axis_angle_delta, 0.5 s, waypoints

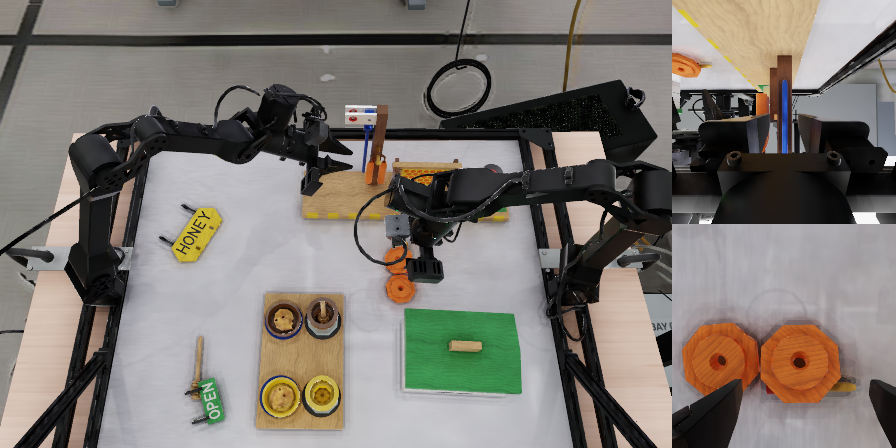R 67 -140 70, -1 26 -97, 100 3 0, 67. L 247 -22 113, -1 -91 -42, 100 -1 0, 29. Camera -314 8 1000, 43 -1 -90, 0 -100 1

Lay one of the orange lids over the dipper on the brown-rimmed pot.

right position: -0.3 1.1 -3.9; rotation: -0.72 0.00 0.69 0.8; gripper: 6.8
left position: 0.0 0.0 0.0; rotation: 0.68 0.48 0.56 0.1; gripper: 2.8
